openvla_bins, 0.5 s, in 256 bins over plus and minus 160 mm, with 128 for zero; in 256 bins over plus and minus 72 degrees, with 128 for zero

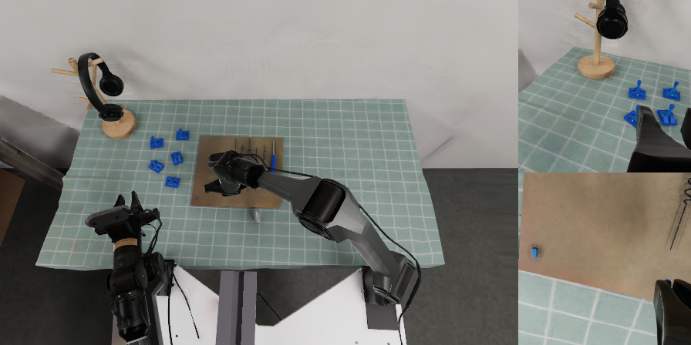R -90 59 899, -10 35 93, 97 -16 16, 4. L -333 66 734, -28 -72 63, 96 -26 13, 26. Camera 910, 0 -38 -92

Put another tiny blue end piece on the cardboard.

84 139 139 129 133 146 0 128 128 128 128 128 128 67
